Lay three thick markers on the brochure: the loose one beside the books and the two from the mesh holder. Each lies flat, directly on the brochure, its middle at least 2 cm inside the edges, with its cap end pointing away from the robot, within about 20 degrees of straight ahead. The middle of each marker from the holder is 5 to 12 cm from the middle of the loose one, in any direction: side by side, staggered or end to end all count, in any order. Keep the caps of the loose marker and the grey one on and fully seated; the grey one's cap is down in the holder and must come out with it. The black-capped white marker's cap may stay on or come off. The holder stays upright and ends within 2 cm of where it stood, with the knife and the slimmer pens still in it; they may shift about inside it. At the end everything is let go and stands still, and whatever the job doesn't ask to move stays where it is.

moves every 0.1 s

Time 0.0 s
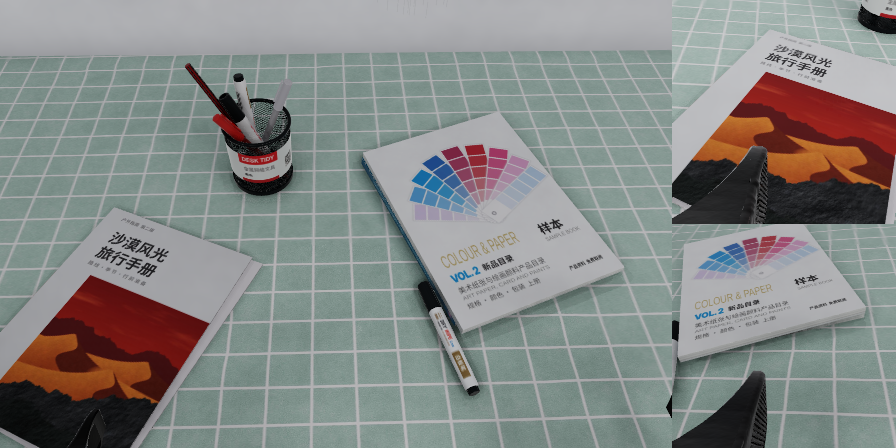C552 R583611294484538591598513513100 L441611289503538592599489502100

L507489503494502496495
L515479505489505491495
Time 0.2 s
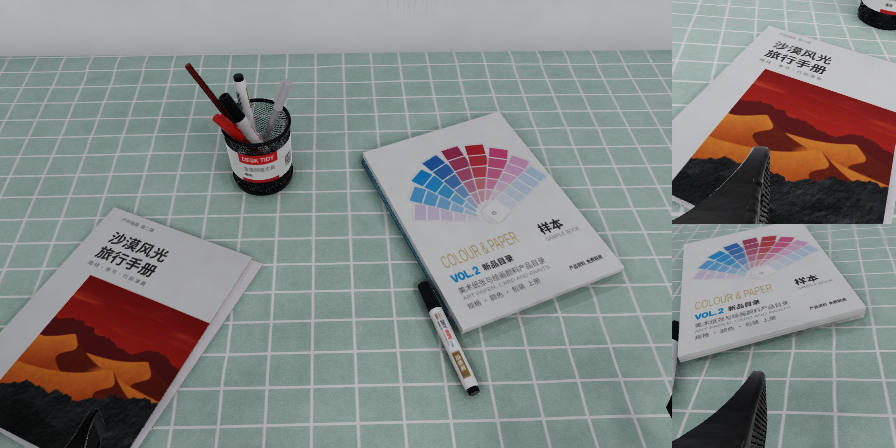C552 R583611294484538591598513513100 L442610289504541591599488501097

L528465515481507486489
L537458523475507483491
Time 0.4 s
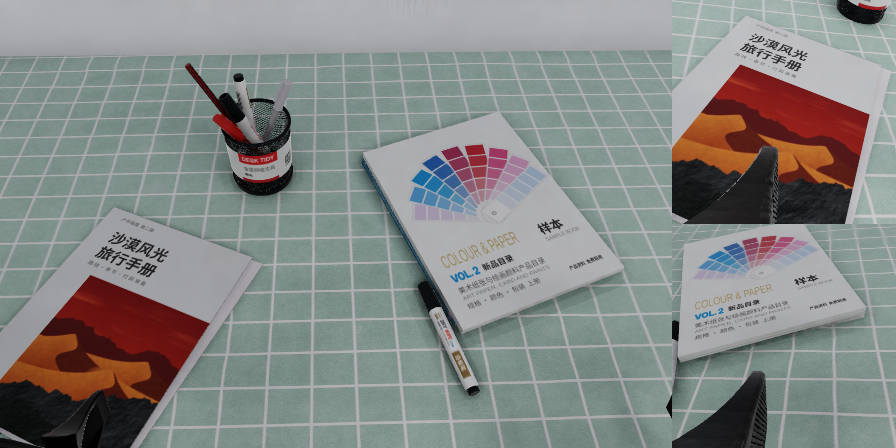C552 R583611294484538591598513513100 L445606290509548587598483499091

L538465528474506485488
L533478523480502489492
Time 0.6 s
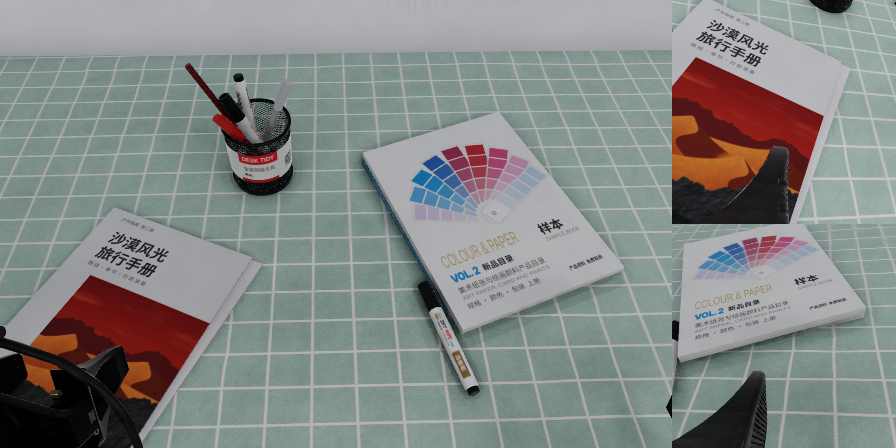C552 R583611294484538591598513513100 L453597296520560577596471498082

L536483527479500492500
L542488533478499495493
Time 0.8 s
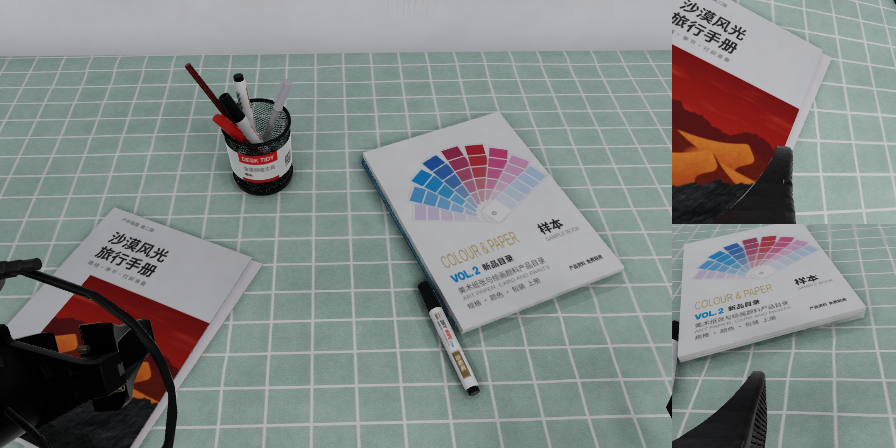C552 R583611294484538591598513513100 L458594301523568569594467501078

L551489539476499496493
L559499537477498498490
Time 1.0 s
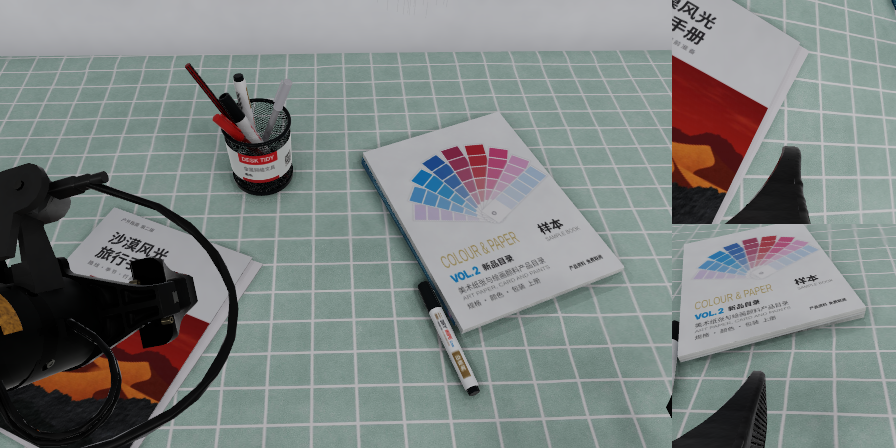C552 R583611294484538591598513513100 L467592308525577559594465506072

L561506533479497500493
L562514527481496503491
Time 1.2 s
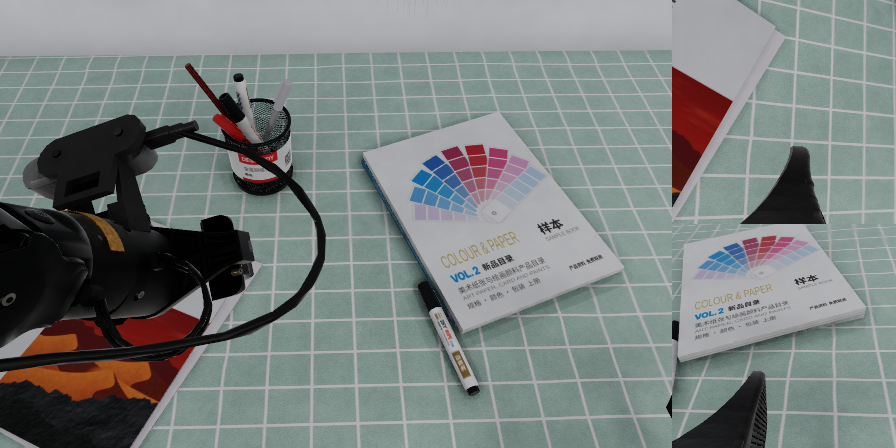C552 R583611294484538591598513513100 L475593313524582551594466510067

L562519523483496504494
L563524517486495505492
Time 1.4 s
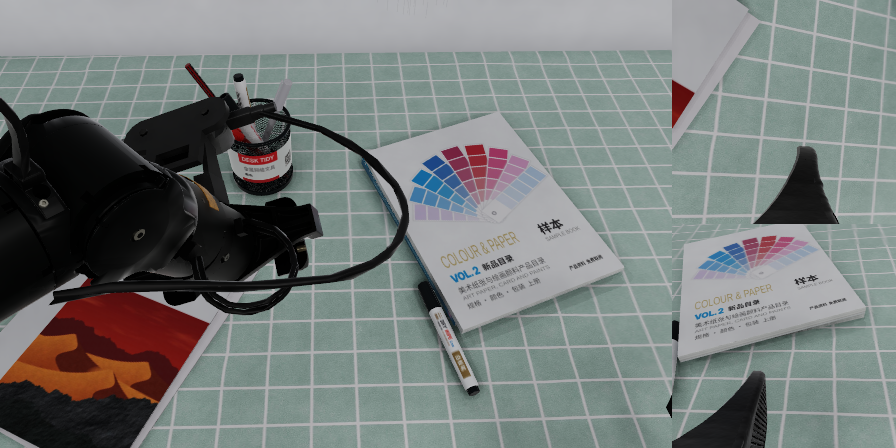C552 R583611294484538591598513513100 L486596317522588543594469515062

L563529513487495506494
L562533506489494507492
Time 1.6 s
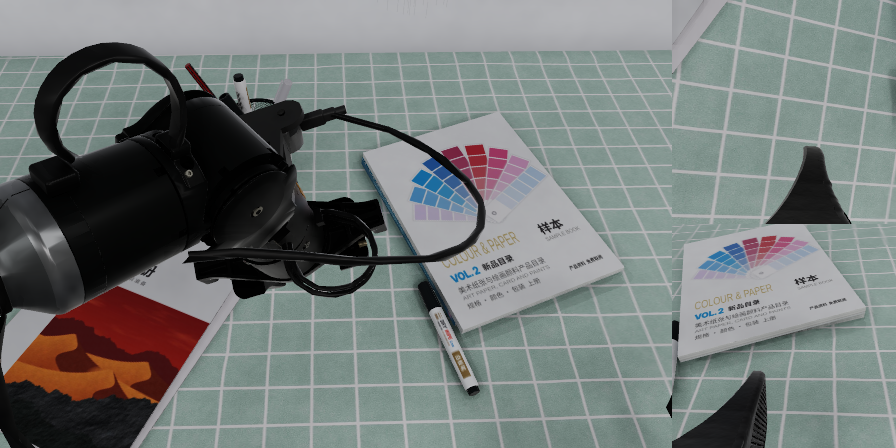C552 R583611294484538591598513513100 L499602320517592536595475521055

L561535502491494508495
L558538495493494508493
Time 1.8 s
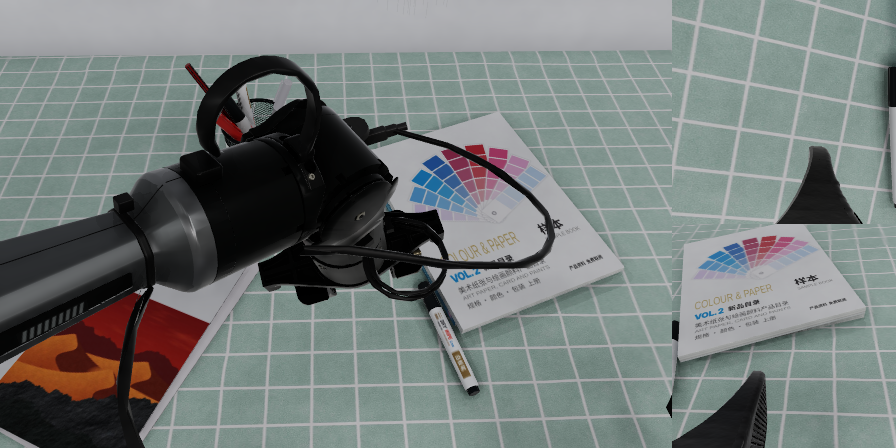C552 R583611294484538591598513513100 L507607321513594532595479524052

L556540491494494508495
L553543486495494509493
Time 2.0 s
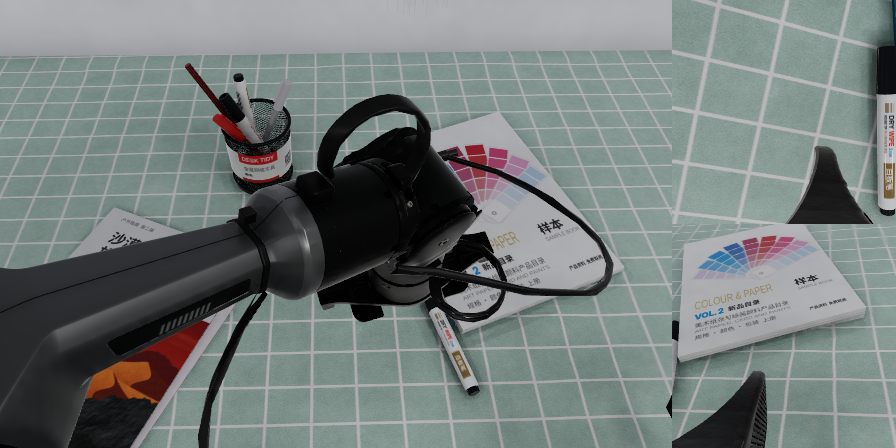C552 R583611294484538591598513513100 L520615320507596528595485528046

L551544483496494509495
L541539482498495508495
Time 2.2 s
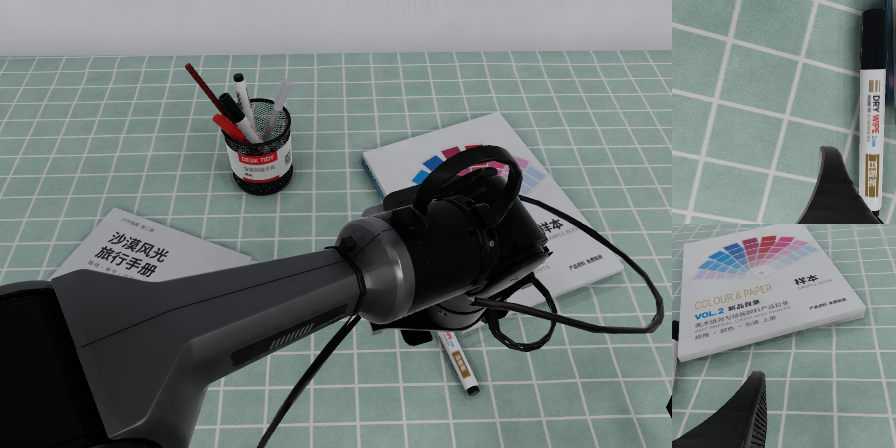C552 R583611294484538591598513513100 L527621318503596527595489530043

L531533483499495507500
L517519490500497504500
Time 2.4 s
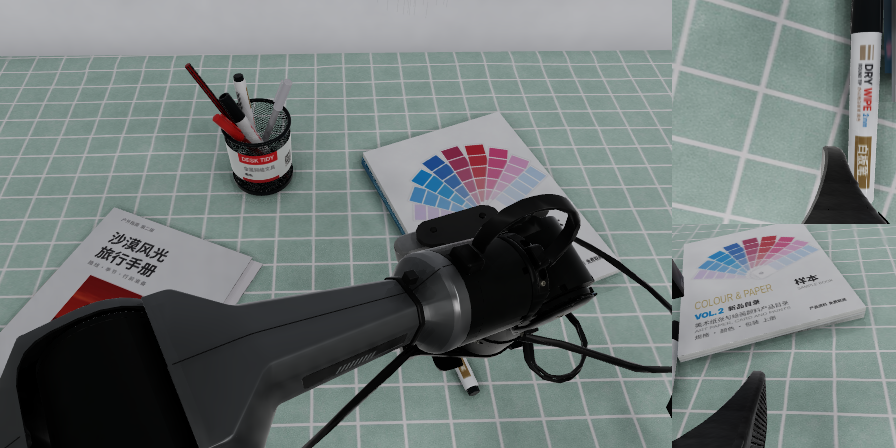C552 R583611294484538591598513513100 L534629314498597526594493532041

L507507496501498502500
hold
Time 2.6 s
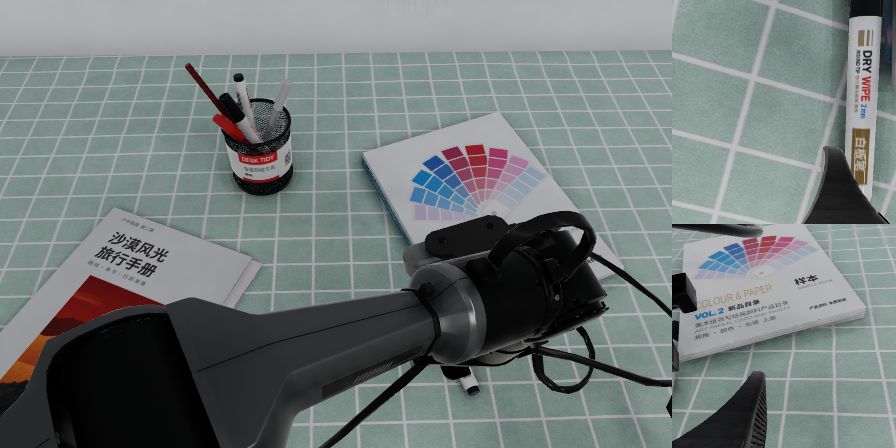C552 R583611294484538591598513513100 L535630314497597526594494533041

hold
hold
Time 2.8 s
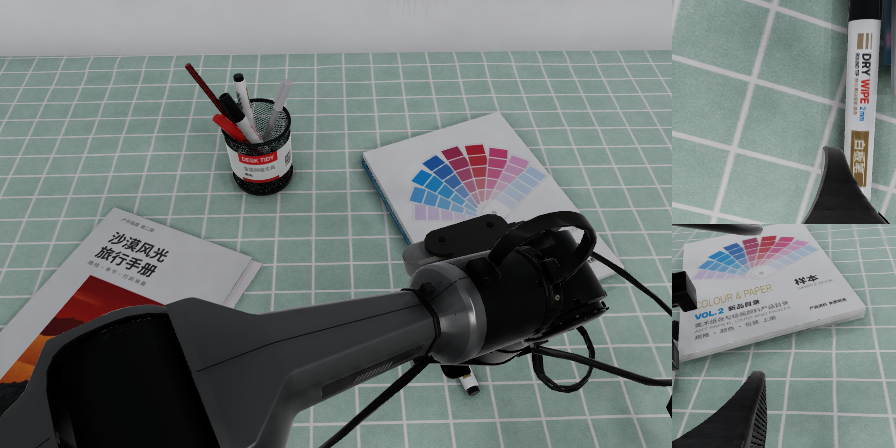C552 R583611294484538591598513513100 L535630314497596526594494533041

hold
hold
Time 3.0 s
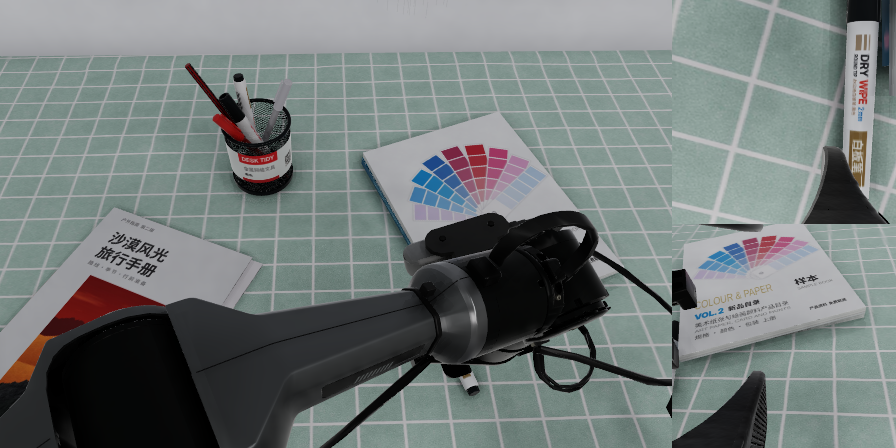C552 R583611294484538591598513513100 L535629314497596527594494533041

hold
hold
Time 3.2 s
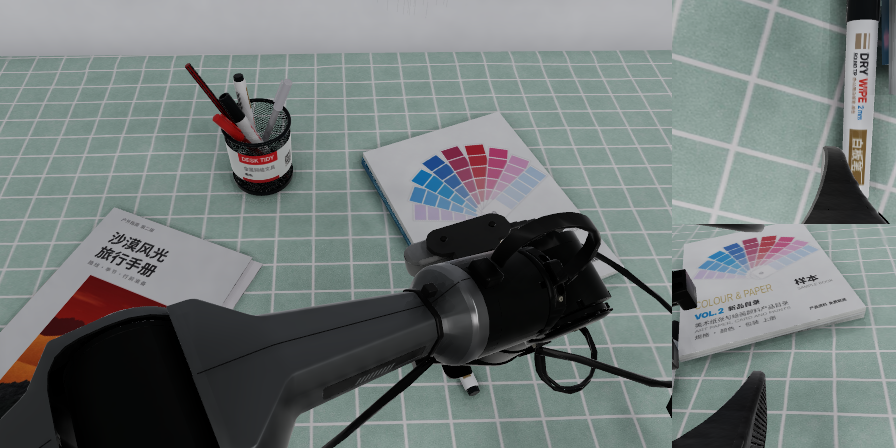C552 R583611294484538591598513513100 L535629314497596527594494533041

hold
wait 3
L499510502499500501500
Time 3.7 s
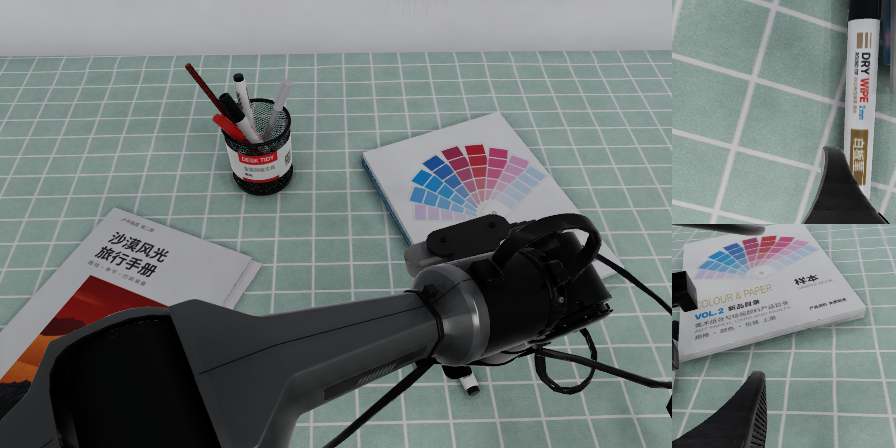C552 R583611294484538591598513513100 L535630314496596527594494533041

L498520505
L499526508
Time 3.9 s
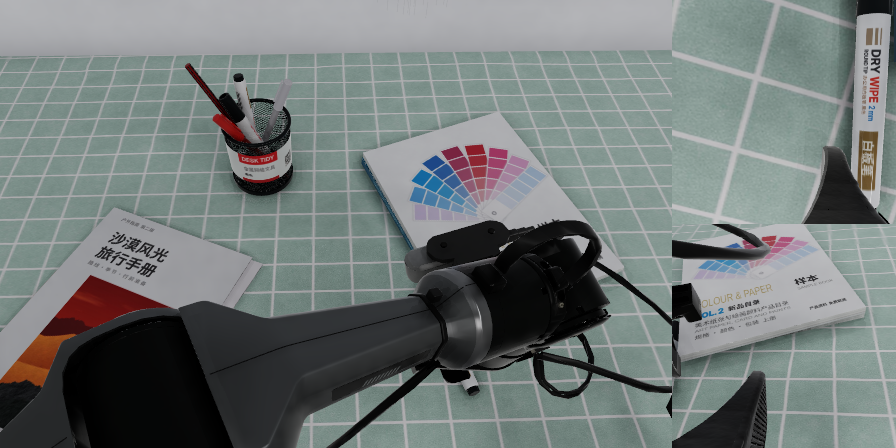C552 R583611294484538591598513513100 L535633314495597526594496533041

L498527510
L498522509
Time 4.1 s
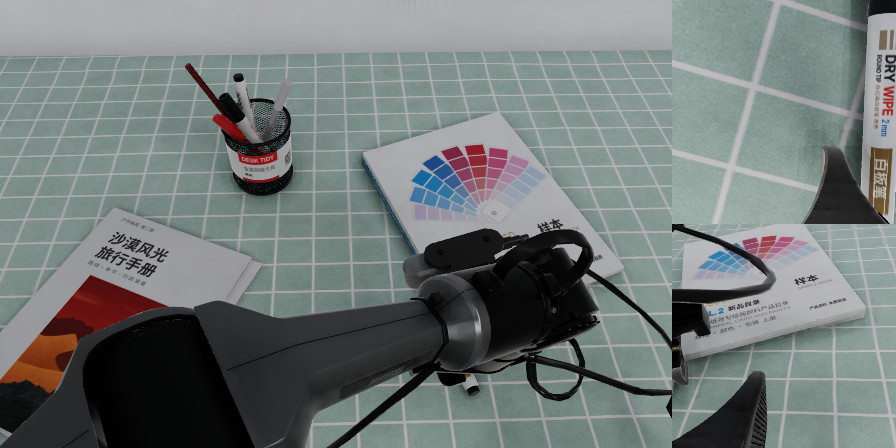C552 R583611294484538591598513513100 L534637315495597525594497533041

L498516508
L499509506501500499460
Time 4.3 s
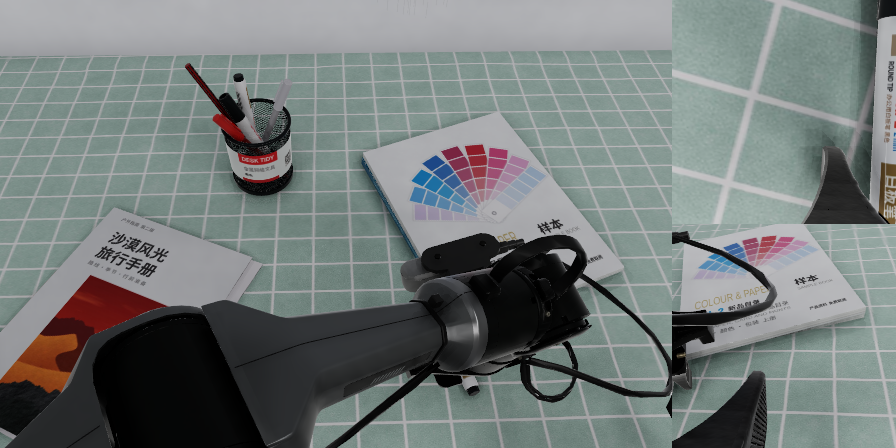C552 R583611294484538591598513513100 L534639315495597525594497533033

L499505505501500499460
L499503504501500499476
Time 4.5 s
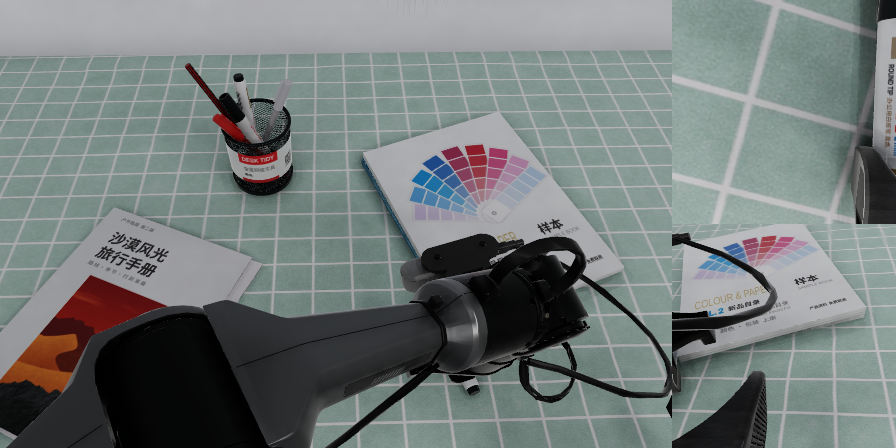C552 R583611294484538591598513513100 L534639316495596526594496533014

L499503503500500499487
L498503503500500500487
L498503503500500500487
L499500501
L499497500
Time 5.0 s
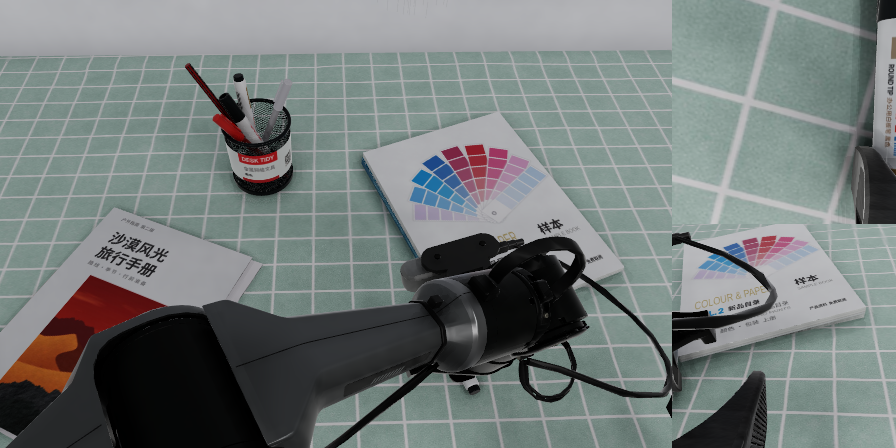C552 R583611294484538591598513513100 L534639316495596526594496533014

L499487497
L499478495
L498472493
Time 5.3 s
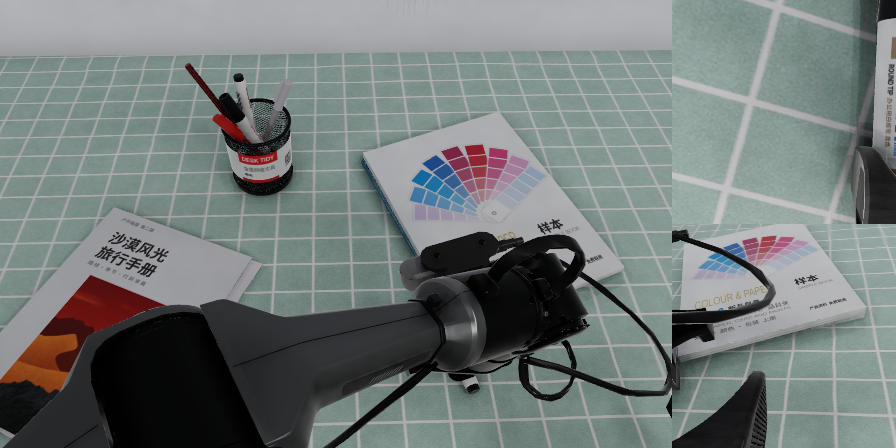C552 R583611294484538591598513513100 L534638316495596526594496533014

L500466492
L502472492
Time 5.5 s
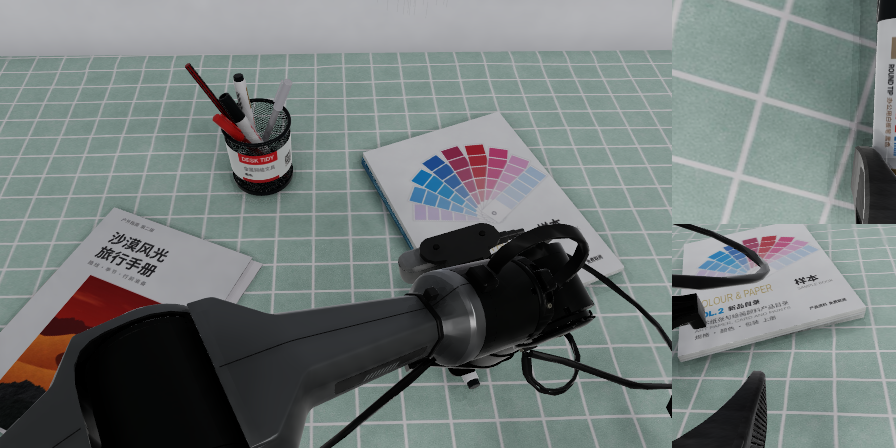C552 R583611294484538591598513513100 L533634316494596527594496534014

L503480493
L503487494
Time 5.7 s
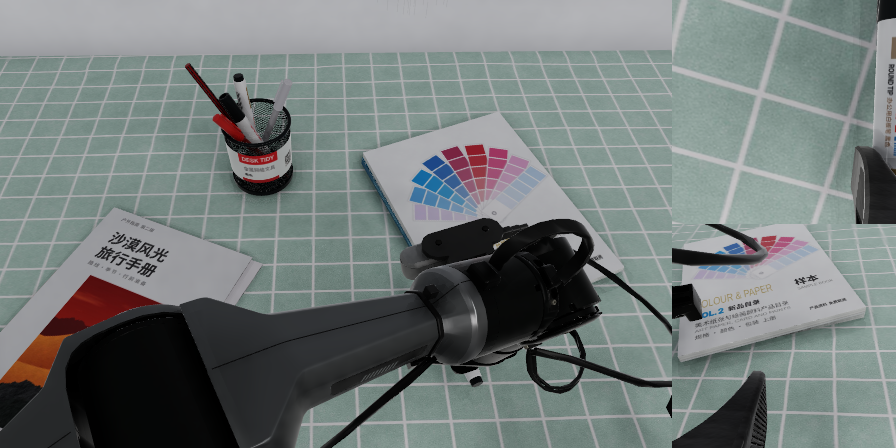C552 R583611294483538591598513513100 L534633315494596527594496534014

L503490494
L503490495
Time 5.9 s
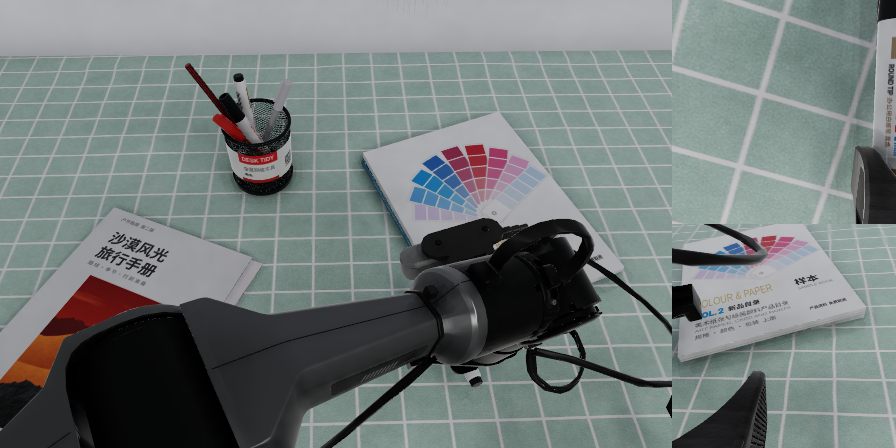C552 R583611294483538591598513513100 L533633315494596527594496534014

L503490495
L503491495
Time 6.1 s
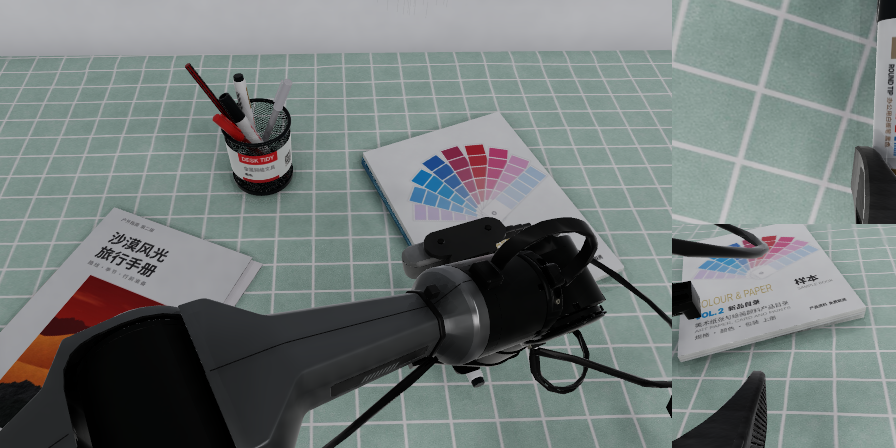C552 R583611294483538591598513513100 L534631315494596527594496533014

L502493497
L501497498
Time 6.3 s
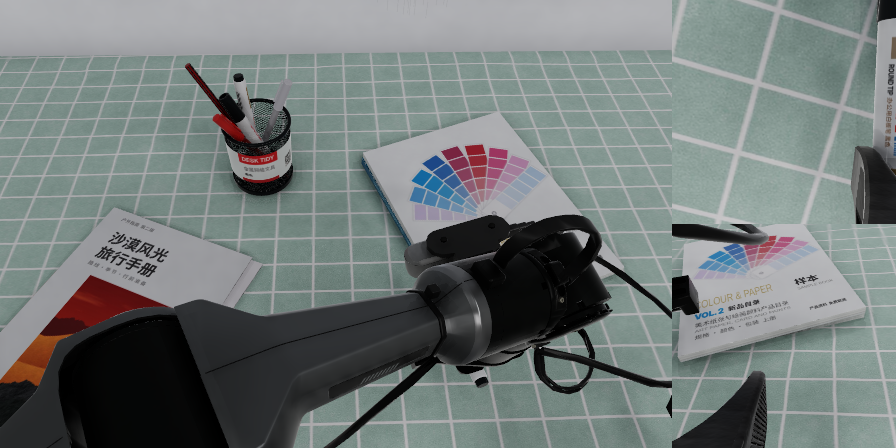C552 R583611294483538591598513513100 L534630314495596526594496533014

hold
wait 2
L488498508499501500490
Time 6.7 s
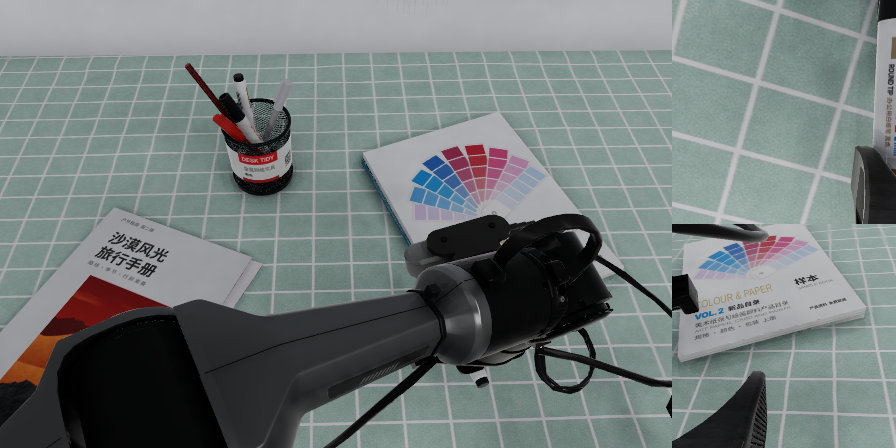C552 R583611294483538591598513513100 L534630314495596526594496533014

L475496517498502500490
L456494527497504500490
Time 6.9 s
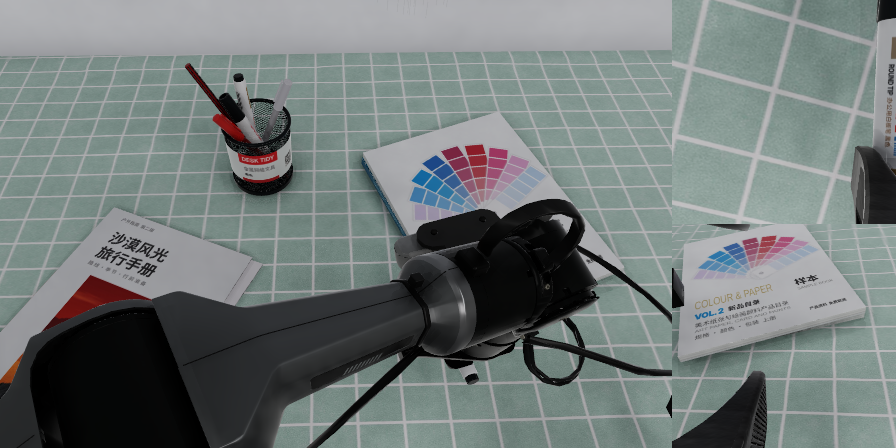C552 R583611294483538591598513513100 L530628316495597524595497531014

L441494536497505500490
L433495535498506500490
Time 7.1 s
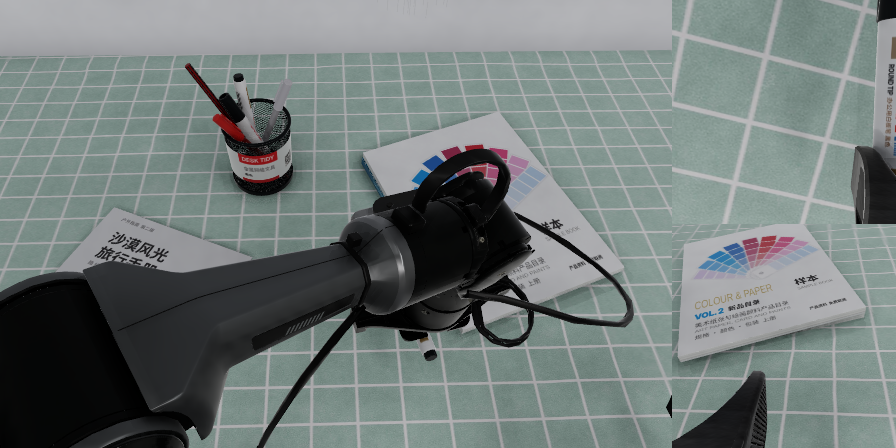C552 R583611294483538591598513513100 L519627321495597522596498529014

L430497531498506499490
L428499524499506499490
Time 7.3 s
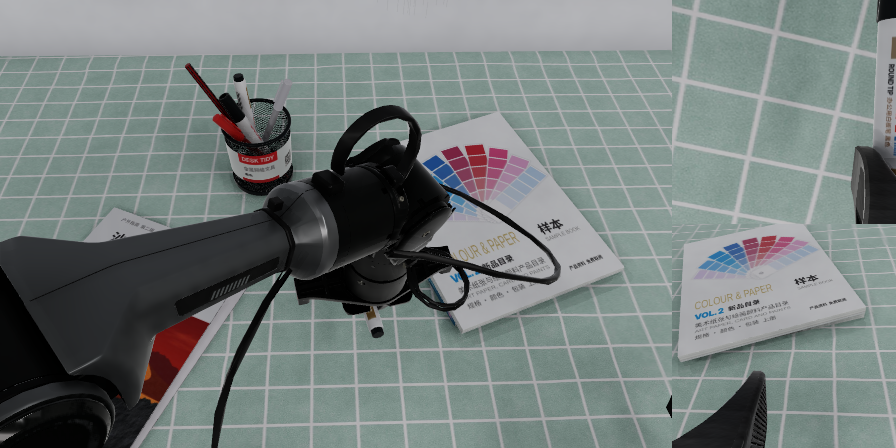C552 R583611294483538591598513513100 L507626326496598521596499526014

L428500519499506499490
L427502512500506499490
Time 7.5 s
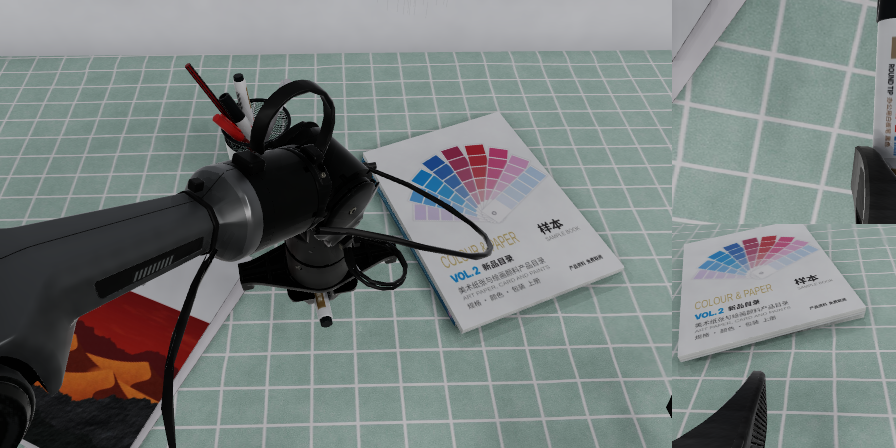C552 R583611294483538591598513513100 L497625328496598520597499524014

L427503507500506499490
L426505501501506499490
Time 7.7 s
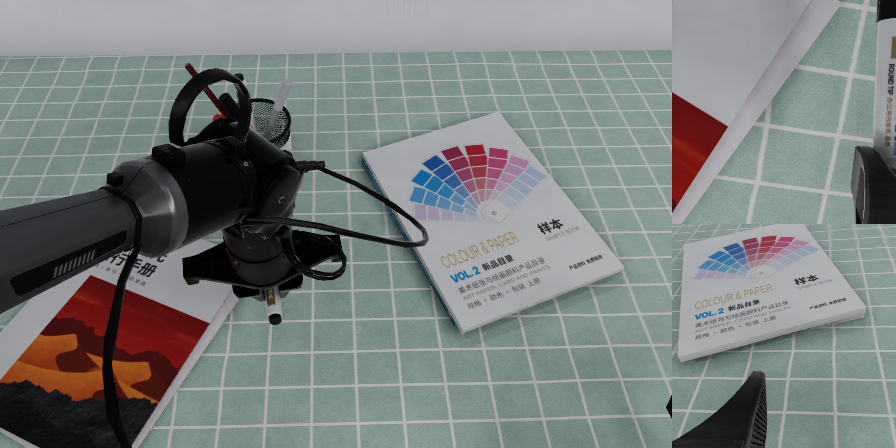C552 R583611294483538591598513513100 L482625328498598519598499520014

L426507496501505499490
L428508488502505499490
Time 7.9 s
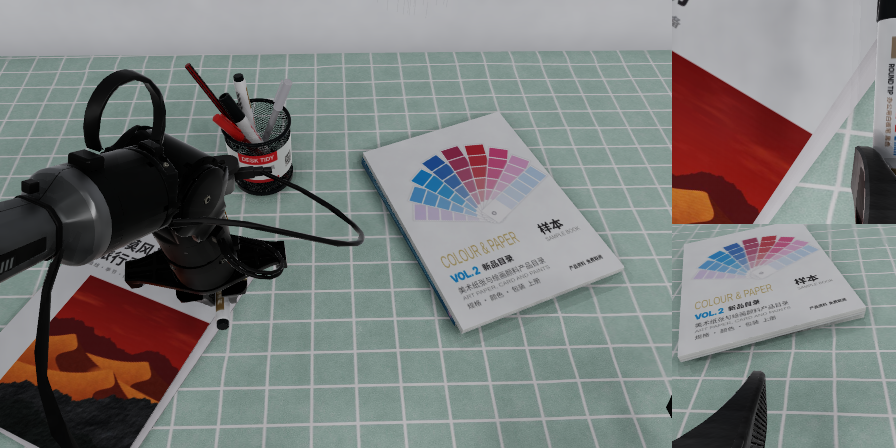C552 R583611294483538591598513513100 L469626327499598518599498517014

L429509483503504500490
L431511476504504501490
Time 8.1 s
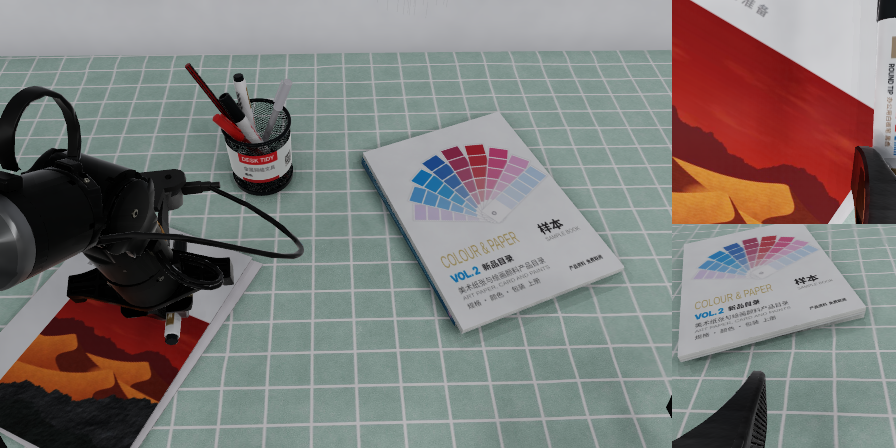C552 R583611294483538591598513513100 L457627322499598519599498515014

L433512472505503502490
L440514468506503502490
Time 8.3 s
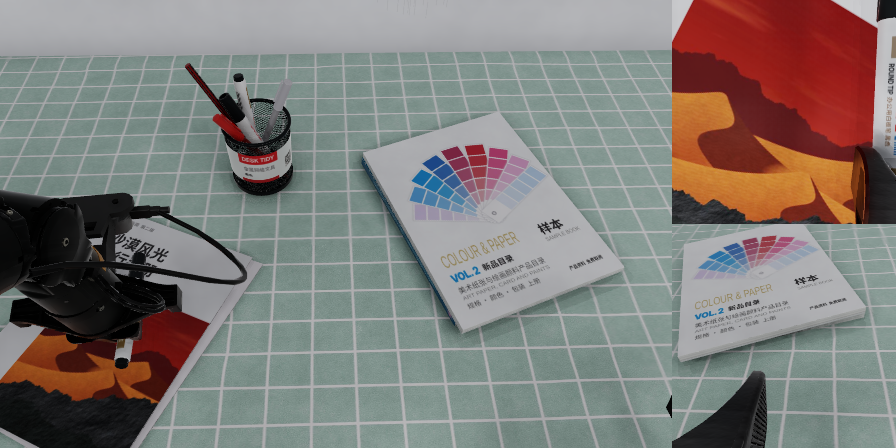C552 R583611294483538591598513513100 L446629317499598521599498513014

L446515466506502503490
L462520474505501503490
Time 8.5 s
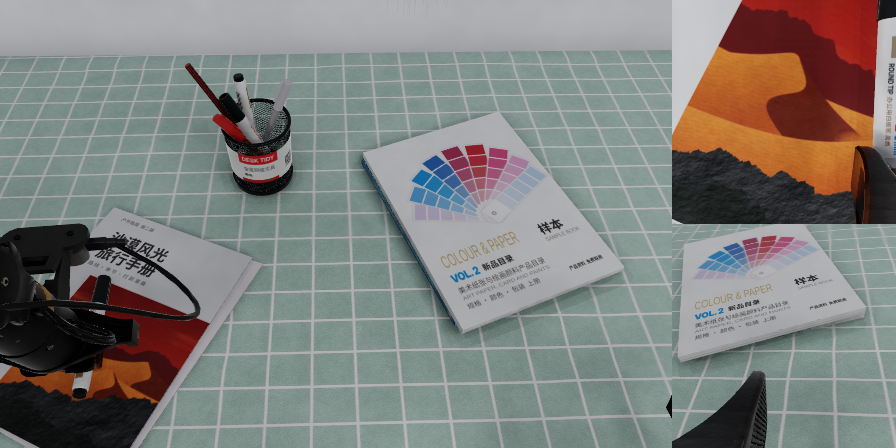C552 R583611294483538591598513513100 L439630312498597522599499512014

L475523483504501502490
L487521494503500501490
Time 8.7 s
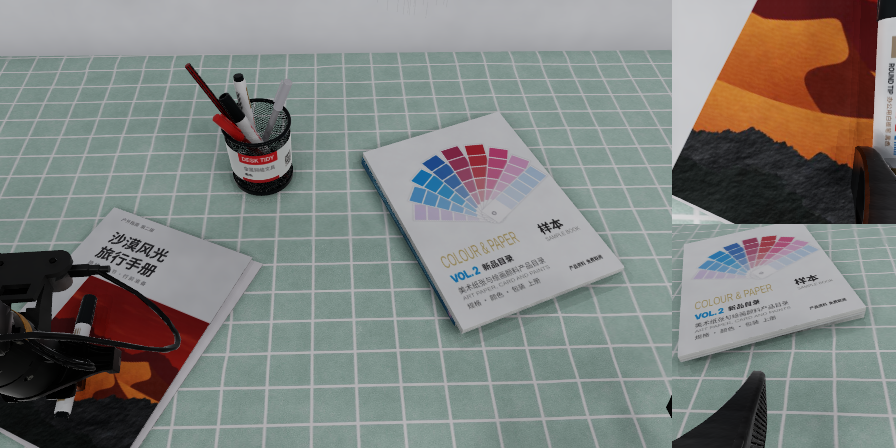C552 R583611294483538591598513513100 L435634307497597524599500510014

L492518500503499501490
L496514502
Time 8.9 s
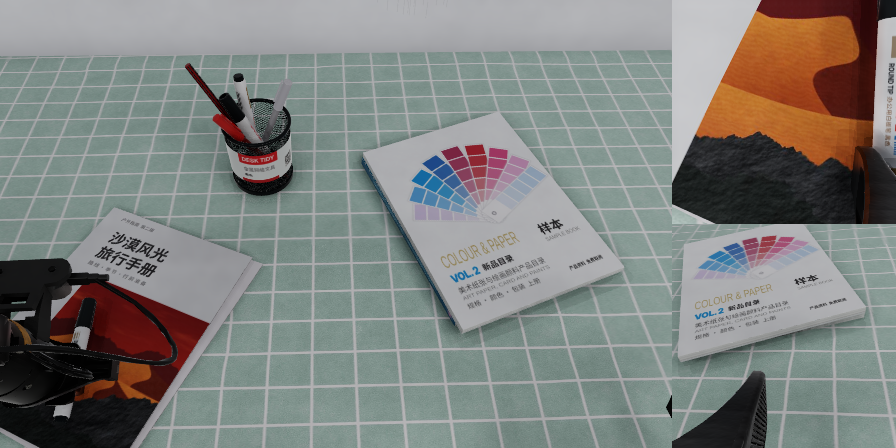C552 R583611294483538591598513513100 L434636307497596526600500509014

L496511500
L497508499500498500519
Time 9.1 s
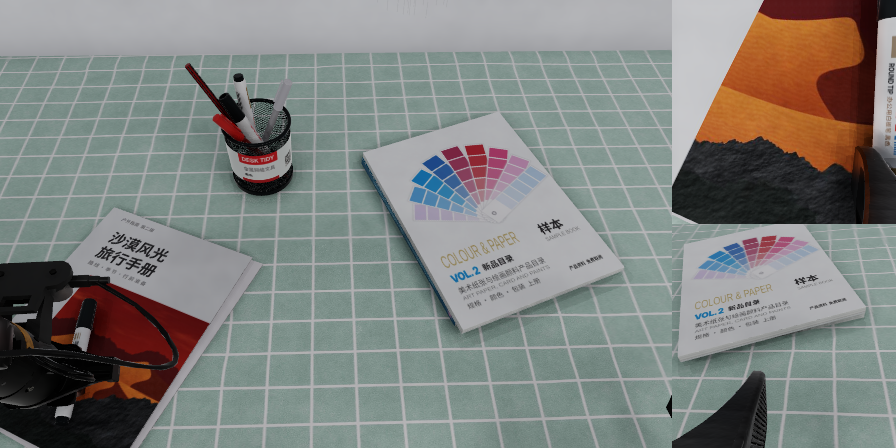C552 R583611294483538591598513513100 L434637307497596527600501509014

L497507499499498500519
L497506499499498500514
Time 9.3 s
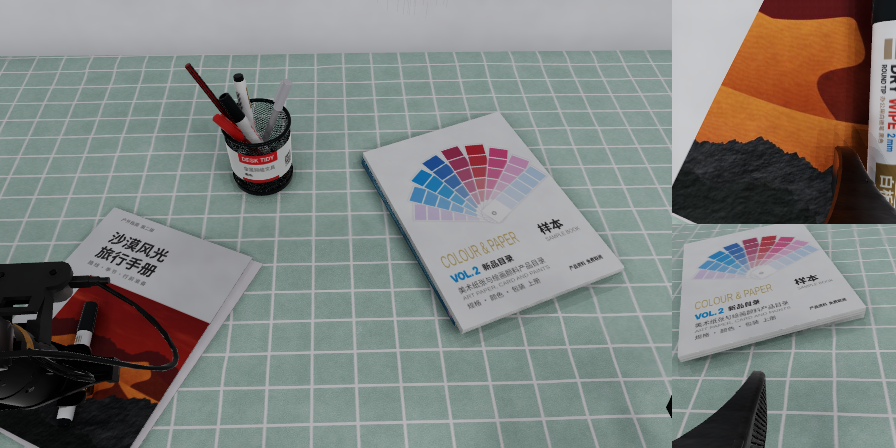C552 R583611294483538591598513513100 L434637307497596527600501509031

L498506499
L498506499
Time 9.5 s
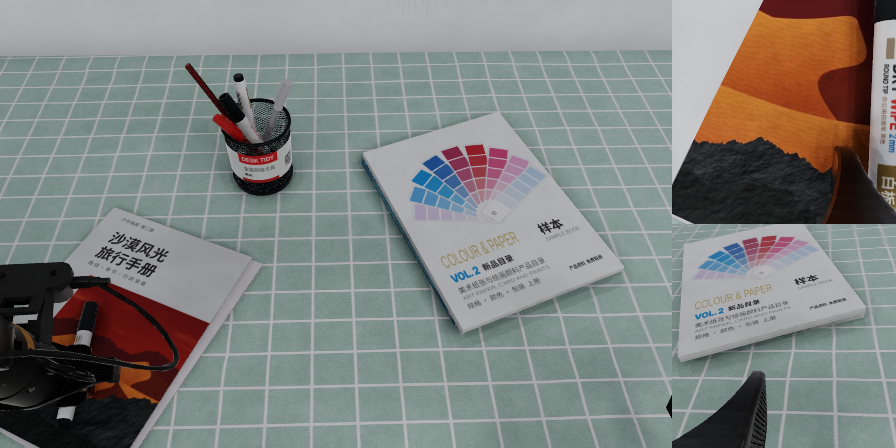C552 R583611294483538591598513513100 L434638307497596526600501510032

L498505499
L498503499
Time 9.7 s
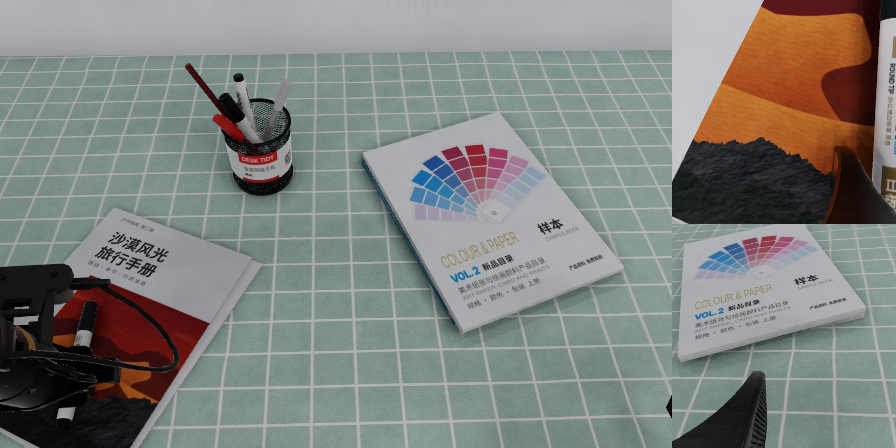C552 R583611294483538591598513513100 L434638307497596526599501510032

L498502499
hold
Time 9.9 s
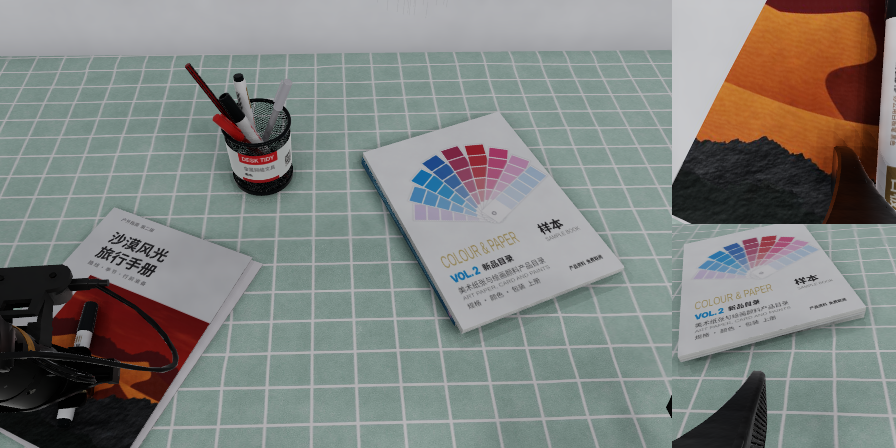C552 R583611294483538591598513513100 L433639307497596526599501511032

hold
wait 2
L500488501505500500500
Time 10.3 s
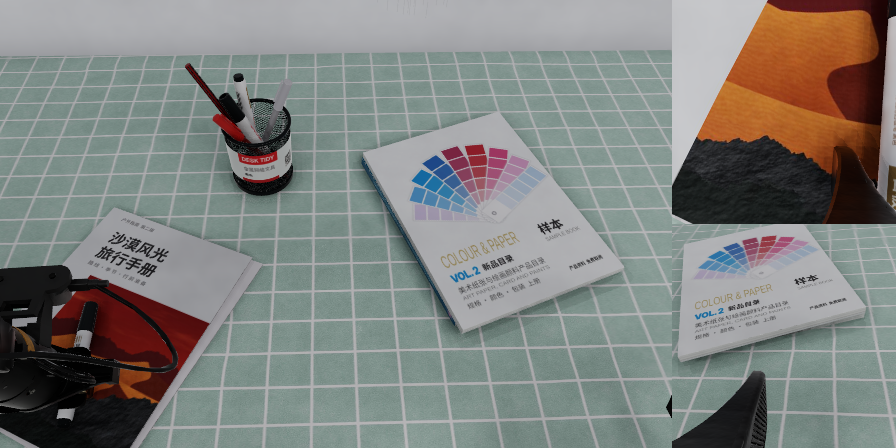C552 R583611294483538591598513513100 L433639307496596526599501511032

L501477503510500501500
L505462514513499501500
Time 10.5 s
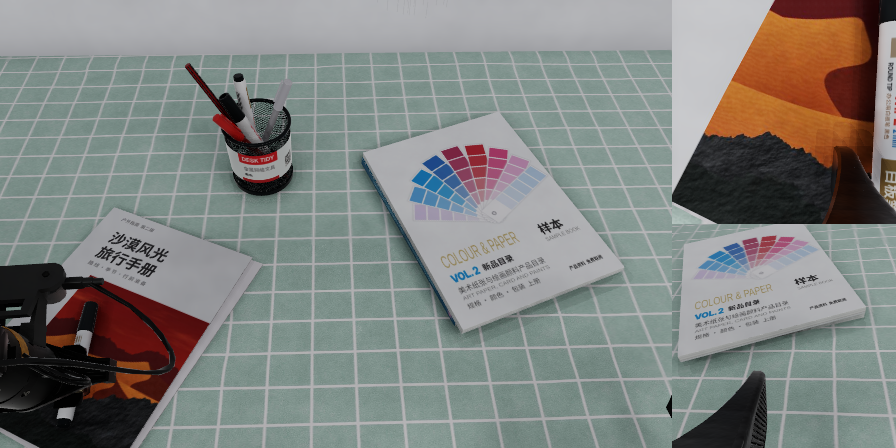C552 R583611294483538591598513513100 L433635308496595531599500512032

L509453525514497501500
L515452540510494502500
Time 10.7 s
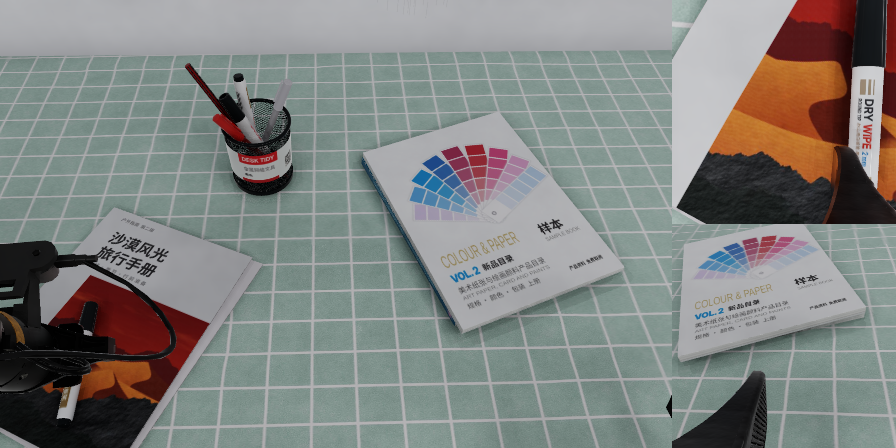C552 R583611294483538591598513513100 L434630311495593537599500514032

L519454552506491503500
L522462559505487505500
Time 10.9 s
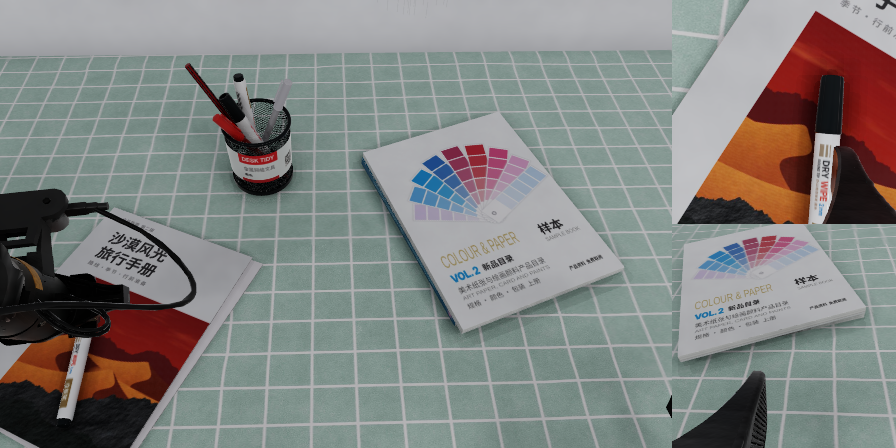C552 R583611294483538591598513513100 L438621322491590542598501520032

L524470562504484507500
L528477562507481508495
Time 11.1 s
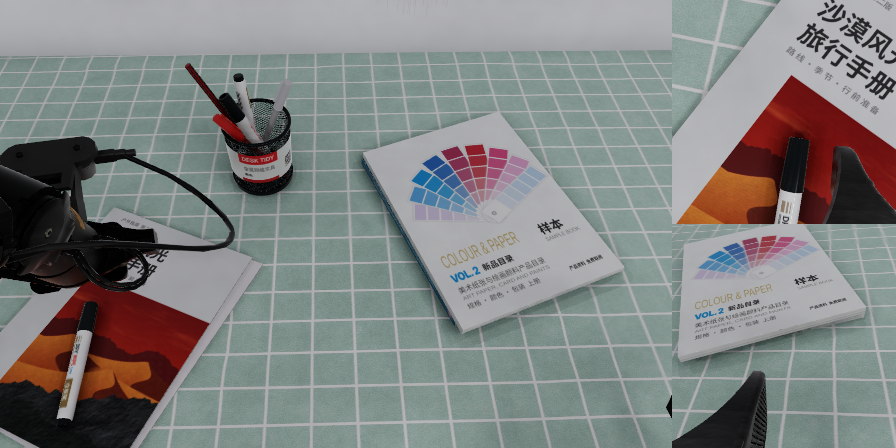C552 R583611294483538591598513513100 L442617333484589543596504528031

L530479562510480508495
L535478560515479507500
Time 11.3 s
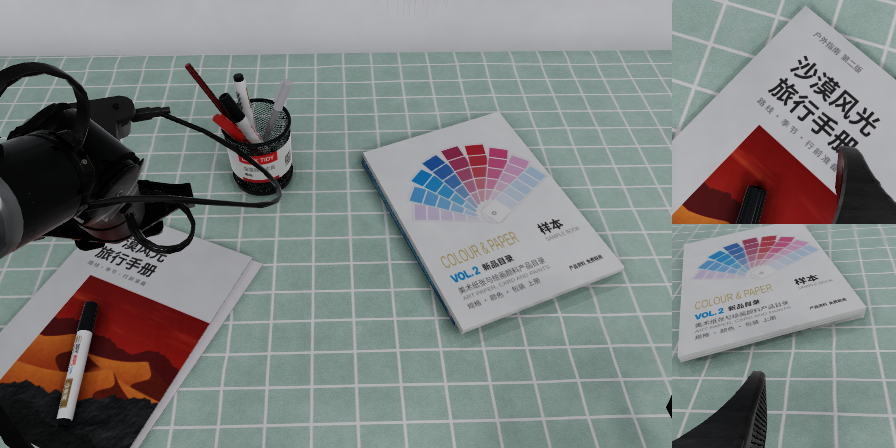C552 R583611294483538591598513513100 L448614344475586545592506539028

L538477557519479506500
L544474552524479503500
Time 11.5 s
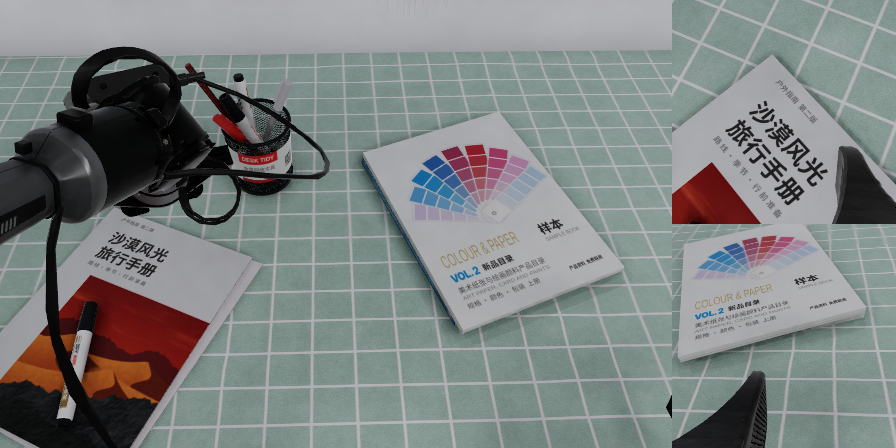C552 R583611294483538591598513513100 L455612355468580551587504549028

L548471549528480502500
L551467542531481498500
